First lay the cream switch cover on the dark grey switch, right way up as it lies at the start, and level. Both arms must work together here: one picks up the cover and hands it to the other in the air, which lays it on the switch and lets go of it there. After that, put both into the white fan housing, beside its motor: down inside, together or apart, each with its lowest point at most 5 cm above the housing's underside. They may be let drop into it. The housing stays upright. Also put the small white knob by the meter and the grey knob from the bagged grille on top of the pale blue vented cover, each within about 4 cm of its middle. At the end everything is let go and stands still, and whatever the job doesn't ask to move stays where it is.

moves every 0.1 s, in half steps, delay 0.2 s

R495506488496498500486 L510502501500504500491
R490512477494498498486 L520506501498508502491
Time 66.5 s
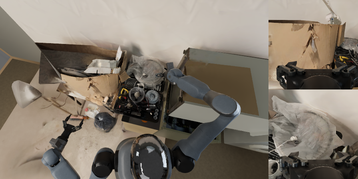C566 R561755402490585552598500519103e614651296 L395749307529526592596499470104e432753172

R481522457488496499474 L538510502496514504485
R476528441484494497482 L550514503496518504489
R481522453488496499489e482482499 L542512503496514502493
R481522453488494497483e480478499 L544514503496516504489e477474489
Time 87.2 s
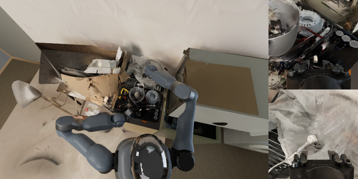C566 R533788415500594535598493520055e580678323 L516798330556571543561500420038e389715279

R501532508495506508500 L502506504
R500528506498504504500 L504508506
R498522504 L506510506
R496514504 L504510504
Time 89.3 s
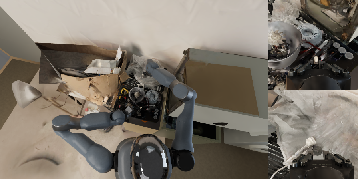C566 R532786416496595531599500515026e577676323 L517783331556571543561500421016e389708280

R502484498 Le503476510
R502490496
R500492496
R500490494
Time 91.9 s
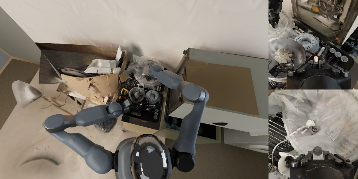C566 R538779399497596527596495526026e587661316 L516768335563571532547499412016e387694279

R521500428494486494490 L497476552502514502490
R521502428494488494490 L499490550502512500490
R521504426496486494490 L501502550502510500490e524476529
R522504430496486494490e504460472 L503510544500508500490e526472530
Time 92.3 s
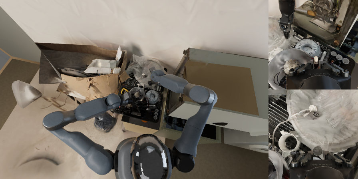C566 R542778385499597523593493535026e593656311 L517762343566571525536499407016e390687282

R520514433494488496490e492460476 L498516538500506502490
R522524434495486492490 L498522530500504502490
R519538449496490494490 L497518516
R510544463496492496490 L496514506
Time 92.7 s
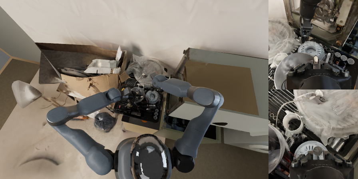C566 R546780372500598520589491544026e595650307 L518764351567571521530500405016e394683287

R507540484e467494510 L498508502
R503536490e458490509 L500506500e506482504
R504518500 L500502500500500500521e508478503
R502510502 L496498502502500500521
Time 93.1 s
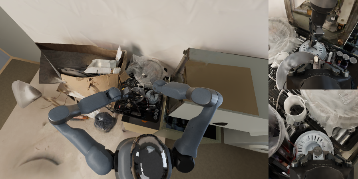C566 R547788366501598518587490548026e593650307 L518766352568571521530499405016e395683288

R500506500 L498500502500500500518
Re492496501 L498502500500500500505
R500502500500500500516e492496501
R500500502500500500516
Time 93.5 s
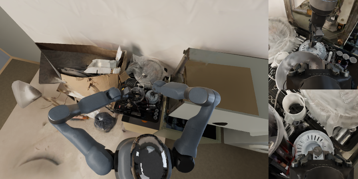C566 R548790366502598518587490548026e590649308 L518766352567571521530500405035e396681288

R500500502500500502514
hold
hold
hold
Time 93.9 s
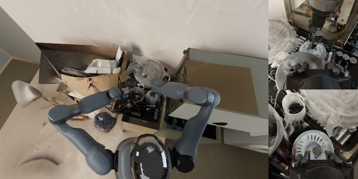C566 R548790366501598518587490548040e590649308 L518766352568571521530500405035e396681288

hold
L488490501500502502500
L478480503500504506500
Re486492499 L458470509501508510500
Re484490499 L443466510499512512500
L451474513499508510500e501460484
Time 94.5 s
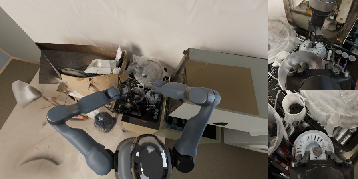C566 R548790366501598518587490549040e590649308 L515764351566572519527500404035e395679287

R500490500 L447482513501508512500e503460488
R500480500 L436488508501514516500
R500474500 L427484515501514516500
R503462508504504502500 L427494515499516516500
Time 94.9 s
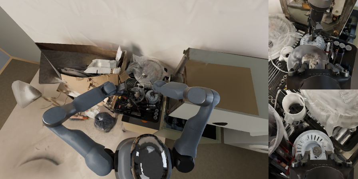C566 R548789366501598518587490548040e588647307 L504759352561578513518502402035e395672284

R505448516506506504500 L425504515499516518500
R507446520506504506500 L435508514499514516500
R512448529510506507500e506466470 L455520511499514516500
R516446537515510509500e508466467 L468538508499516516500
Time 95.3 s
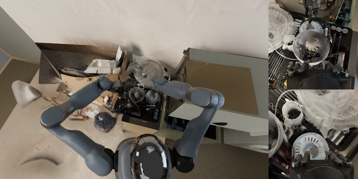C566 R549781368500598521588490546040e590643303 L489759354552585505506503400035e396667283

R521442543515512509500 L474546504499516516500
R523444545515512511500 L484558501499514516500
R523446549517514513500 L498568498499514516500
R523448549517514513500 L506572496497514514500e527530542
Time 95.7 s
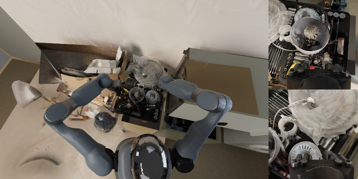C566 R552770376496595530592492539040e594638297 L483767355542591500494503400035e400666287

R516466533510510507500e505486482 L504548498499510508500e514528529
R516470527508508505500e499486486 L508538499498506506500
R512470527510506507500 L508536501500506506500
R514470529510506507500 L506542498498506506500
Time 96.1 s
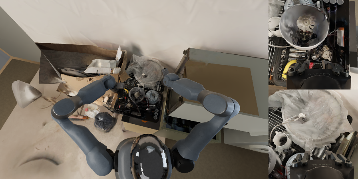C566 R556761384492592539595495531040e599637293 L483778355534594496486501401035e405670294

R511478521508506505500 L502536498498504504500
R509480519506504504500 L504526500500504504500
R507486514504504502500 L502520500
R507488512504504502500 L504516500e503516508
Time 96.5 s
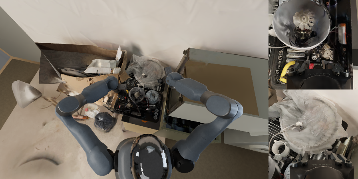C566 R558756388490589545596498527040e601636291 L484785354531595495482500402035e408671297

R505488510 L502516500498502502500
R505490510502502504500 L504512500
R505490510e512504495 L506510500
R507490510504502502500 L506512500
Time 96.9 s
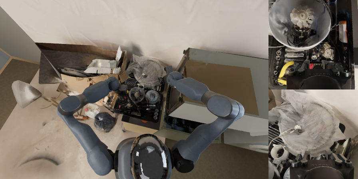C566 R559754390490588547597498525040e602636290 L484788354529595494481500402035e409673299

R501490508 L506512500
R498496502 L504506500
R498496502
R498498502
